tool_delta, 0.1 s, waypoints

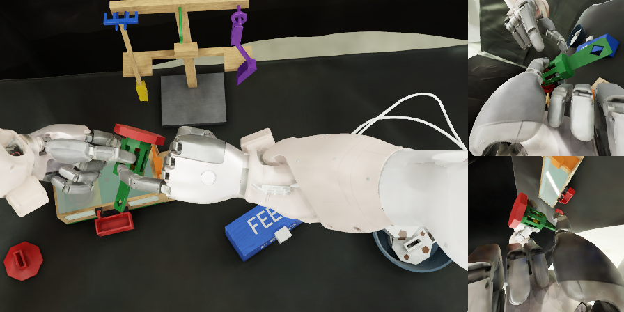R -118 791 248, -63 66 40, 72 70 -3, 73, tips -57 -56 202, -55 -145 201, -22 -78 97, -3 -80 91, 16 -86 80. L -157 809 269, 97 8 -24, 2 92 38, 41, tips -47 73 197, -46 125 198, -25 79 98, -3 80 94, 15 86 83. Camera 1055, 0 95 32, 100 0 0

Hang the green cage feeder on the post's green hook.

R496491504502501491499l500500500 L500500502500500500482t500500500i500499500
